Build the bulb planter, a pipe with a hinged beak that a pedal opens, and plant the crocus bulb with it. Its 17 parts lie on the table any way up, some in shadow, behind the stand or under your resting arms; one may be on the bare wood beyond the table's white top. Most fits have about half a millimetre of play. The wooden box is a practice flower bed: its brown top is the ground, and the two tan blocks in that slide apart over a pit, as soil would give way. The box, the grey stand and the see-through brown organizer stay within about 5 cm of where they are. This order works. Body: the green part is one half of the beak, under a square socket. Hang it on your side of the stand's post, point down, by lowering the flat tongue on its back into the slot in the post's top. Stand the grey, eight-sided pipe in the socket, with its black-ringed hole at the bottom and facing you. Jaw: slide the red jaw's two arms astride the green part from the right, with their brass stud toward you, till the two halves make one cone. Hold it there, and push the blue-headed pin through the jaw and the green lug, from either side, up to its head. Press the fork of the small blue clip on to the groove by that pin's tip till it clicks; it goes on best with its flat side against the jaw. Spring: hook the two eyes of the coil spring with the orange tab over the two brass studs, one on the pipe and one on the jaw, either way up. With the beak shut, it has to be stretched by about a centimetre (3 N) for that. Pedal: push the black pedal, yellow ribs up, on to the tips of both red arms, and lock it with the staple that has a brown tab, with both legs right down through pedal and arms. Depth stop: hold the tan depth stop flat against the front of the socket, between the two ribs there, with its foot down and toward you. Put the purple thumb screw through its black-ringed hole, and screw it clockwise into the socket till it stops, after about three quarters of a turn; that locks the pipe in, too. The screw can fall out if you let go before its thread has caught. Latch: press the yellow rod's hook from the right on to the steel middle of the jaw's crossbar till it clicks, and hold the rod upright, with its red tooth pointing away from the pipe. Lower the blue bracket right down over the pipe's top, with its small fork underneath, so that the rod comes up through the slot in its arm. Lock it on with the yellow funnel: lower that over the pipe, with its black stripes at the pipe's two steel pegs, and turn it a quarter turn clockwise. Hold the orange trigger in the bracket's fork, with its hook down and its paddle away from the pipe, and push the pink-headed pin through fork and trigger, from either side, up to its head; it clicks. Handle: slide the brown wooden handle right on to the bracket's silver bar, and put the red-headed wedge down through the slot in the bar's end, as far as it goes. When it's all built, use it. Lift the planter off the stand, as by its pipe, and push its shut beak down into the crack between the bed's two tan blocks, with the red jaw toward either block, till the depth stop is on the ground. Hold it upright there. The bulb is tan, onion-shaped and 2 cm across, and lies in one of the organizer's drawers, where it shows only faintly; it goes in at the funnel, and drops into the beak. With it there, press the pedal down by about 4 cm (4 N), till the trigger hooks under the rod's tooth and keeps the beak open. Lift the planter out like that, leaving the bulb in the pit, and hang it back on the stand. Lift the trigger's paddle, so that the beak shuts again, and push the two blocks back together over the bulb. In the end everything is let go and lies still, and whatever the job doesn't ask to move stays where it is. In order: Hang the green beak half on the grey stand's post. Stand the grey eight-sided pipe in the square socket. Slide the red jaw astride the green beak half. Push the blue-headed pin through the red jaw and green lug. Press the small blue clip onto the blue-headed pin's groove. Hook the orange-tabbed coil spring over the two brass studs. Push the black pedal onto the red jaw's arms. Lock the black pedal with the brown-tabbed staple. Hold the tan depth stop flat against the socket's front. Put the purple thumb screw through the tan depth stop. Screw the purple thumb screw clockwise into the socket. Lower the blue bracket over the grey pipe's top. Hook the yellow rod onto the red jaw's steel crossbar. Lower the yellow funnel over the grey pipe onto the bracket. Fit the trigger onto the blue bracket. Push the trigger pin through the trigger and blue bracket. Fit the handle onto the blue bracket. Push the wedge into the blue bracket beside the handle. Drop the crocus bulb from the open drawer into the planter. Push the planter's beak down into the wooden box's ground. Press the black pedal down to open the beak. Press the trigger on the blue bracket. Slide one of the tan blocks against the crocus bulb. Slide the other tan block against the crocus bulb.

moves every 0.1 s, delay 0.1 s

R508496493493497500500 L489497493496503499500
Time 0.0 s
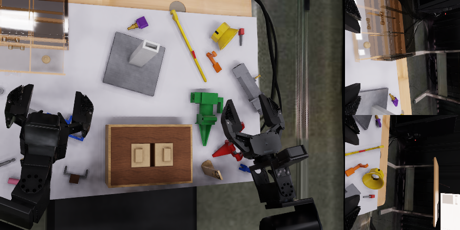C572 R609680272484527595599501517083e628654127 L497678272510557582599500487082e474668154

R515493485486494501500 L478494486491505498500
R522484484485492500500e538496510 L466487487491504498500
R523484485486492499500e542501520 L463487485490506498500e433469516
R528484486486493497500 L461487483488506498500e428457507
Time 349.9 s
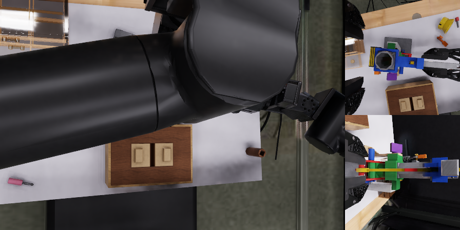C572 R569670276406525524524497597020e680611208 L533626284507600502488503401065e468566235

L466506510498489496500
L465506510499488495500
L465506509499488495500
L466506508498489496500
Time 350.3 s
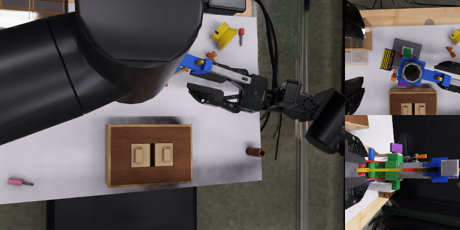C572 R569670276406525524524497597020e680611208 L520628288513599502504502400065e458570231

L466506508498489496500
L465506508499489495500
L465506508500489495500
L465506507499488495500
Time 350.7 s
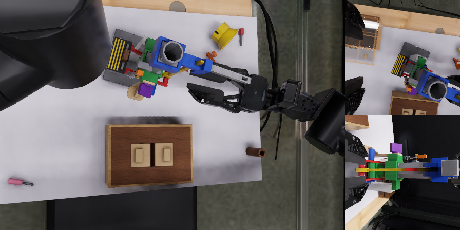C572 R569670276406525524524497597020e680611208 L506631291518598503518500402065e450575227

L465506506499488496500
L464507506500489496500
L464507506500489495500
L465506506500489495500
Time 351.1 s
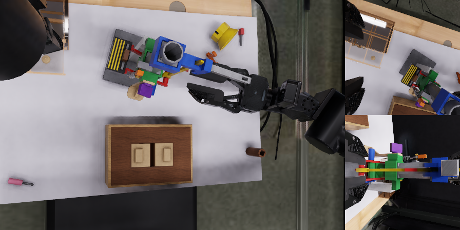C572 R569670276406525524524497597020e680611208 L492634293524597506533497406065e443579221

L465506505500489495500
L465507504500489496500
L467506503500489496500
L479503502500493497500
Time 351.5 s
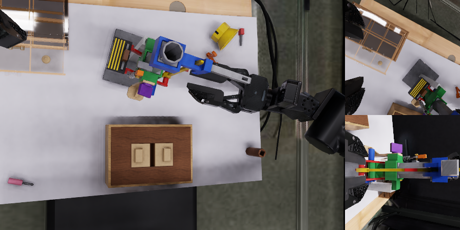C572 R569670276406525524524497597020e680611208 L478637295528596509547495412065e437583216

L483502501500494497500
L484502501501495498500
L483502501501495498500
L487501501501496498500
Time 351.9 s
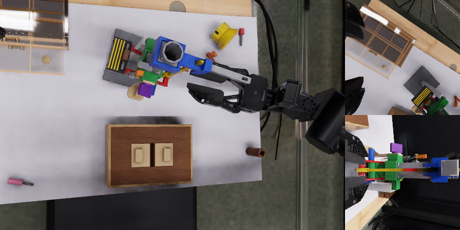C572 R569670276406525524524497597020e680611208 L471639295530595512553494415065e435585213

L490500502501496498500
L492499501500497498500
L493499501
L493500501500498499500
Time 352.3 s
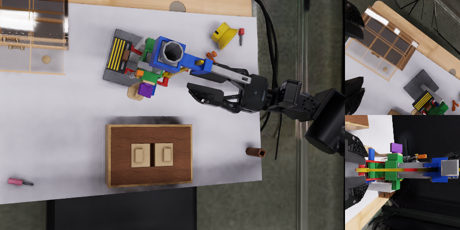C572 R569670276406525524524497597020e680611208 L468639295531594513556493417065e434586211

L492500501501497499500
L492500501501497499500
L495499500
L498498500
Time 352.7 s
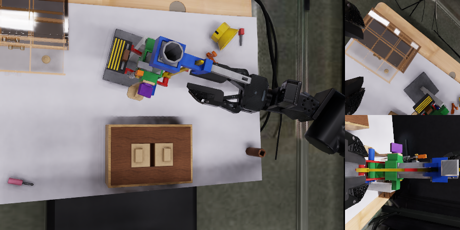C572 R569670276406525524524497597020e680611208 L465640295532594514558493419065e433587210

L500498501
L500498501
L500498501
L501497501
L501497501
L500497501
L500497501
L501497501
L501497500
L501497500
L501497501
R515503501498503497540 L501497501
R530505501497506493540 L501497501
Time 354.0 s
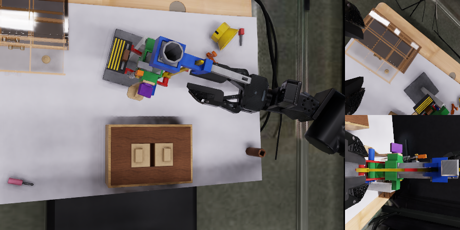C572 R570670276407526524525497597027e681610206 L465640295532594514558493419065e433587210

R538506502497508492540 L501497501
R524502500498505495537 L501497501
R524504500497505495526 L500498500
R530506501497506494516
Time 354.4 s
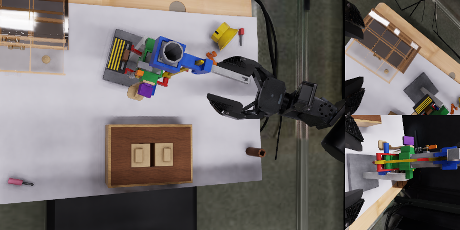C572 R583672277412536531533499594076e684607197 L465640295532594515558493419065e433587210

R537507503497508493507
R524504502498506495500
R523506503498506495500
R528510505498507494500
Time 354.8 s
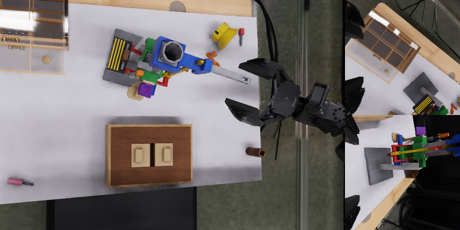C572 R595675277419544538542499591083e686605189 L465640295532594515558493419065e433587210

R535513507497509494500
R524509505498507496500
R522512510498507496500
R524517515497508495500
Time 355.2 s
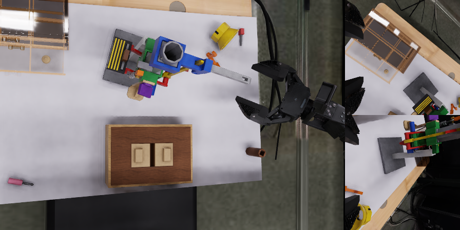C572 R605680280426551544551499586083e687604185 L465640295532594515558493419065e433587210

R529521517496509494500
R520514512497506496500
R516515516497505496500
R515520522496506496500
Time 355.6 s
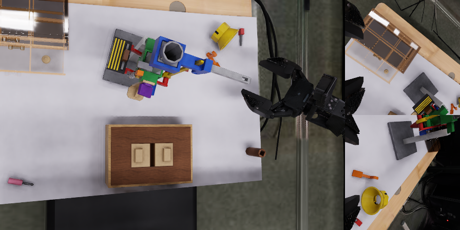C572 R614687286434558548559499581083e687604188 L465640295532594515558493419065e433587210

R517522525496507495500
R514517517497506496500
R510515515496504497500
R507515515496503497500
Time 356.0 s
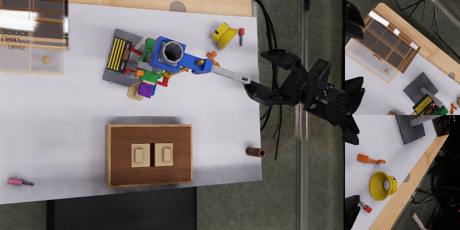C572 R619694294441563550565500576083e685605195 L465640295532594515558493419065e433587210

R506512515497503497500
R506510512498503497500
R505508510498503497500
R503506508498502498500
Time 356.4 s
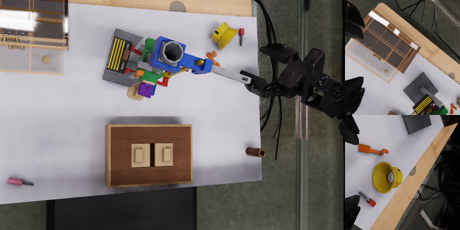C572 R620698298446567550568500574083e683606201 L465640295532594515558493419065e433587210

R503505508
R503504508499501499500
R503505507499502499500
R502505506498502499500
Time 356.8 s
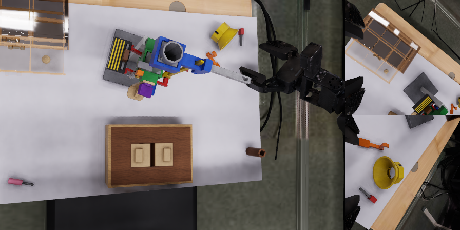C572 R621699301447569550569500573083e682606203 L465640295532594515558493419065e433587210

R502504504
R501502502
hold
hold
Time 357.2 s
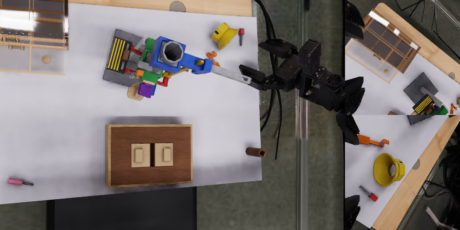C572 R622700302448570549569500572083e681607206 L465640295532594515558493419065e433587210

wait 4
R490504510
R481506519
R479505519
R487507515
R490509512
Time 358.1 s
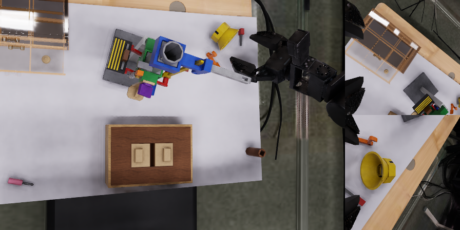C572 R614703309448570549569501572083e678608213 L465640295532594515558493419065e433587210

R491508510
R493506508
R495504506
R496504505
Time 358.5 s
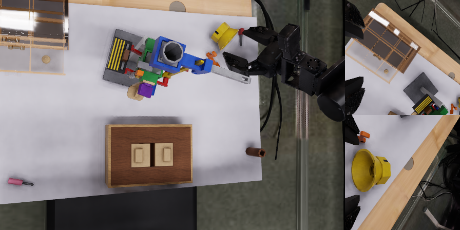C572 R611706312448570549569501572083e675610217 L465640295532594515558493419065e433587210

R496504504
R497505504
R497505504
R497504504
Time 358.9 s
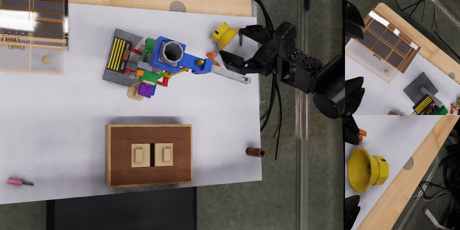C572 R610708313448570549569501572083e673611219 L465640295532594515558493419065e433587210

R498502503
hold
hold
hold
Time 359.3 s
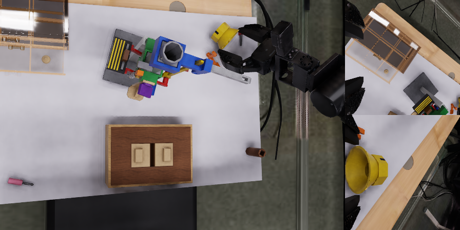C572 R609708314448570549569501572083e673612220 L465640295532594515558493419065e433587210

R500499500500501501460
R500500500500501501460
R500500500500500500460
R500500499500500500460
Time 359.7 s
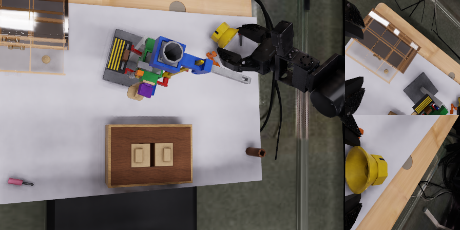C572 R609708314448570550570501571077e673612220 L465640295532594515558493419065e433587210

R501500499500500500460
R501500500500500500460
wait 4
R500487500
R500473500
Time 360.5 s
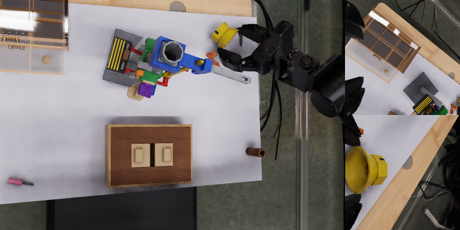C572 R610708313449570549570501571077e674611219 L465640295532594515558493419065e433587210

R498464499506495498490
R497465496511490496490
R498469491512488496490
R498470489513487495490
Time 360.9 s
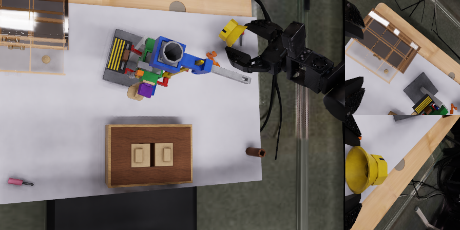C572 R610695312446567552562489578077e678607213 L465640295532594515558493419065e433587210

R498469488514487495490
R497469487514488496490
R497470487514488496490
R497470486514488495490
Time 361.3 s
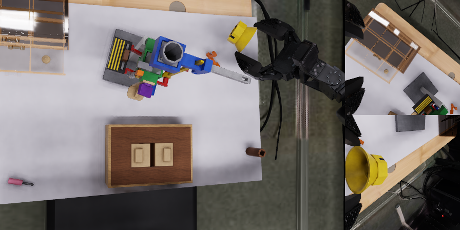C572 R610683307442560555545469583077e682604204 L465640295532594515558493419065e433587210

R496470486514488495490
R495470486515488496490
R495471487515488496490
R496472487514488495490
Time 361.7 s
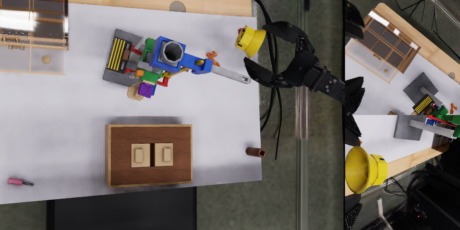C572 R609672302436553556528448581077e685603195 L465640295532594515558493419065e433587210

R494472488515488495490
R493472489516489496490
R492474490515489496490
R491474491515489495490
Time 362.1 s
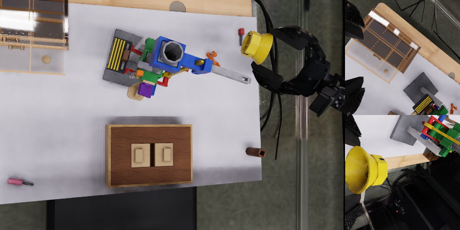C572 R607662297430546555511431571077e686603189 L465640295532594515558493419065e433587210

R489474492516489495490
R488476493516489496490
R487478494515488496490
R488479497515489495490
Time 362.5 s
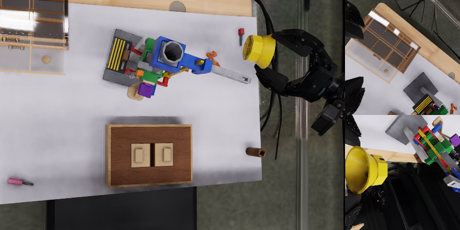C572 R603654293424539552495417555077e687602188 L465640295532594515558493419065e433587210

R486479499515489495490
R484479499515489495490
R483480500516489494490
R482480501516488494490
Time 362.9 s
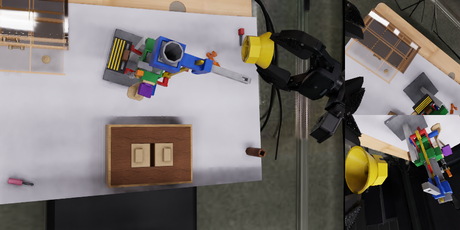C572 R597647292419535548481408534077e686601191 L465640295532594515558493419065e433587210

R480480502515488495490
R481481503515489495490
R480482503515489494490
R479481503514488493490
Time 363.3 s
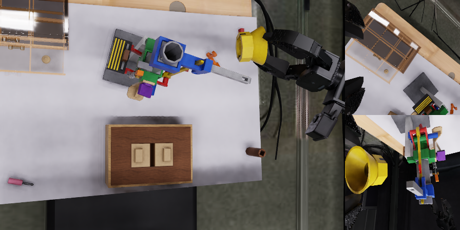C572 R589641292415532541469405510077e684600198 L465640295532594515558493419065e433587210

R478480503514488493490
R479480504515488494490
R479481504515488493490
R479481505514489493490e490484522
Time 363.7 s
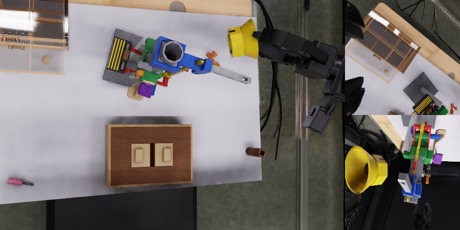C572 R581635293412534532460410485077e681596206 L465640295532594515558493419065e433587210

R478479504514489493490e489482522
R478482503513488491490
R478481502513488491490
R478479502513488491490
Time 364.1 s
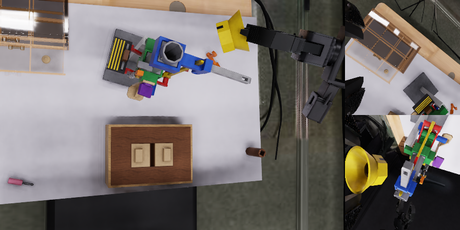C572 R572628294411539524454420462077e676590215 L465640295532594515558493419065e433587210

R479480501513488491490
R479480500513488491490
R481480498512489490490
R481481497512489489490
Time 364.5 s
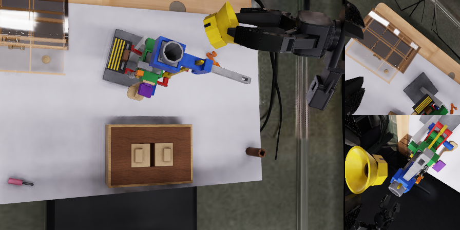C572 R564622293414548517452435441077e670583222 L465640295532594515558493419065e433587210

R482483495512489489490
R482486494512489489490
R482488492511489488490
R482489491511489488490
